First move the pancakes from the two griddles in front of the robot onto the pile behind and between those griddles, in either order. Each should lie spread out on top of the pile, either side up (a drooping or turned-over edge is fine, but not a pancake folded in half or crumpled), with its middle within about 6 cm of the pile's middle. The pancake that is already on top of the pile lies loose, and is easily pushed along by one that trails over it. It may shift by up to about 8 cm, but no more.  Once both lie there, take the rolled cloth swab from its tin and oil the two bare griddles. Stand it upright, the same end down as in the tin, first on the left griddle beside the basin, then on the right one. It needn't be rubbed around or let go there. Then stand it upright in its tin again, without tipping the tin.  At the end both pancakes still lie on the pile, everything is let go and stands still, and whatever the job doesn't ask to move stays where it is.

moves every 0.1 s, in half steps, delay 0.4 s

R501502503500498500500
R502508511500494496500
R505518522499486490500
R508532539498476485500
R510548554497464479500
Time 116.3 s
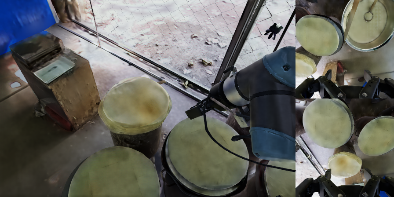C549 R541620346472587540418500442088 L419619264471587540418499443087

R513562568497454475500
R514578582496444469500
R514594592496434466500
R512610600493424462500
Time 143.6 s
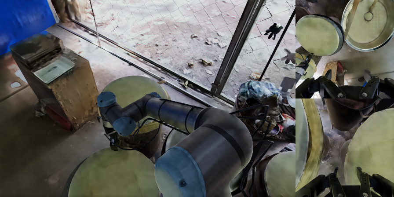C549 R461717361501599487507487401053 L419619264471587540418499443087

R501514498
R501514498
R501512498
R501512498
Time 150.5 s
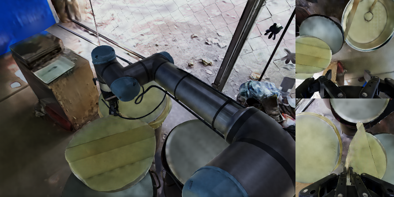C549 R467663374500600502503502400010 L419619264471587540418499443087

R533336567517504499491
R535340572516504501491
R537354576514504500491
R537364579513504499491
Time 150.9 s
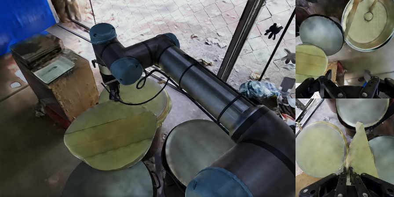C549 R469645380500600509501509400010 L419619264471587540418499443087

R536378578512504500491
R536390578510504499491
R527422558507502500491
R519450541
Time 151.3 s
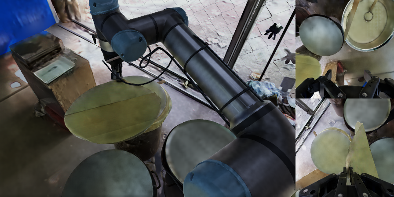C549 R473625389500599516499516401010 L419619264471587540418499443087

R511474524
R506490513
R503498507
R501502503
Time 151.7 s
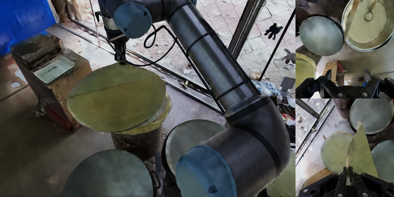C549 R477611397500598521497521402010 L419619264471587540418499443087

hold
hold
hold
hold
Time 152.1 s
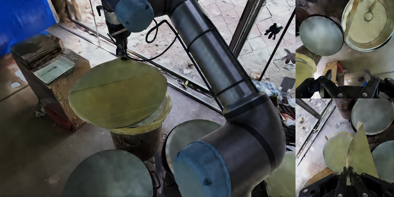C549 R478609399500598521497521402010 L419619264471587540418499443087

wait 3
R495516523
R484560585504500500491
R473630672507500500491
R476620663507500500491
R475690731512500500491
R483652682509500501491
R492726739512500500491
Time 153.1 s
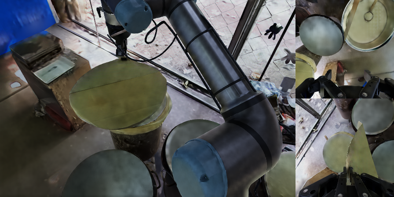C549 R478612403500598521497521402010 L419619264471587540418499443087

R497680686509500501491
R510752732512500500491
R513700677510500499491
R529760706513500499491
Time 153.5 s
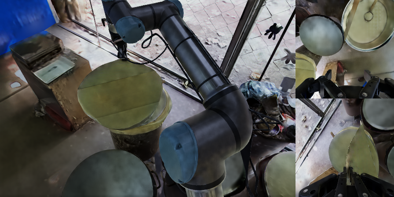C549 R474631427500597525497525403010 L419619264471587540418499443087

R528702653510500499491
R542744667510500499491
R537684621507500500491
R542698620508500498491
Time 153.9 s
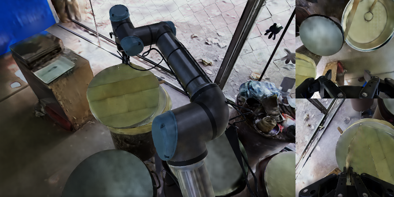C549 R475657452500596529497529404010 L419619264471587540418499443087

R540668597508500498491
R530624569506500499491
R521582545
R513544525
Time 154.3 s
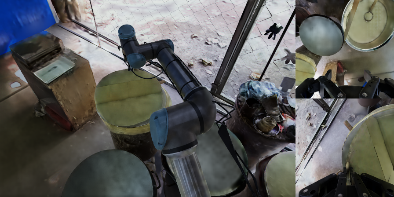C549 R478684471500594533497533406010 L419619264471587540418499443087

R509522513
R505508508
R502504504
hold
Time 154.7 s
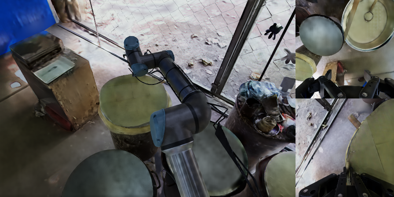C549 R482700480501594535498535406010 L419619264471587540418499443087

hold
hold
hold
hold
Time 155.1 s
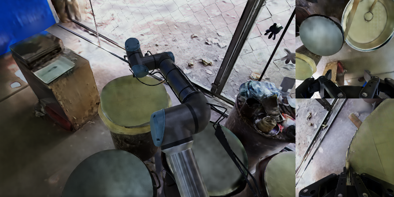C549 R483702481501594535498535406010 L419619264471587540418499443087

hold
R500498500500500500522
R500498500500500500522
R500498500500500500522
R500498500500500500522
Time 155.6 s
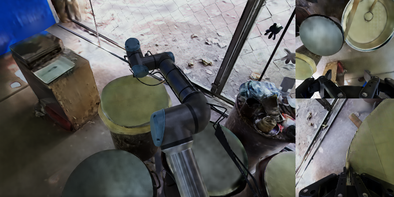C549 R483703481501593535498535407010 L419619264471587540418499443087

R500498500500500500514
hold
hold
hold
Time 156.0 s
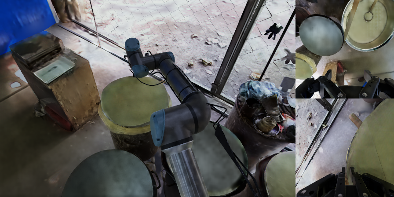C549 R483702481501593536498536407024 L419619264471587540418499443087

hold
hold
hold
hold
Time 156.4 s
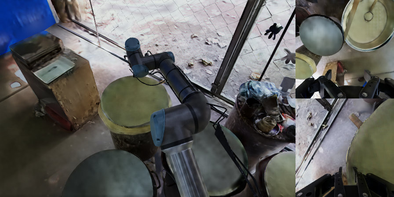C549 R483702481501593535498535407031 L419619264471587540418499443087

R504476498
R505452496
R527416487498514503531
R548386476496528507531
R580376461492542509540
R606372446491552511540
R588404455493542507540
R565436466494530506530
R537464479496518502520
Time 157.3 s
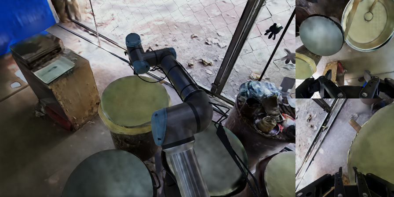C549 R485694480502594535493535406037 L419619264471587540418499443087

R519482489499510502517
R510492495500504500509
R507496497
R503498499
